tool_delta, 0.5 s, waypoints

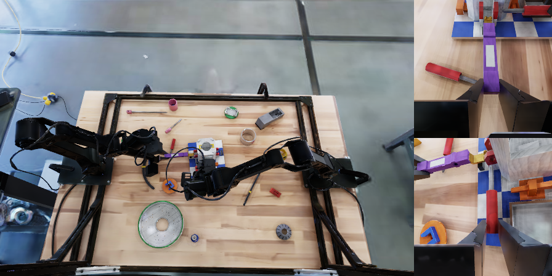R -28 981 285, -36 82 45, 93 35 10, 12. L -168 989 374, 70 70 8, 10 1 -99, 16. Camera 1024, 1 91 42, 100 -1 0

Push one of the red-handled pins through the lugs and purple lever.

R500500500500500500488 L508501508500500500484
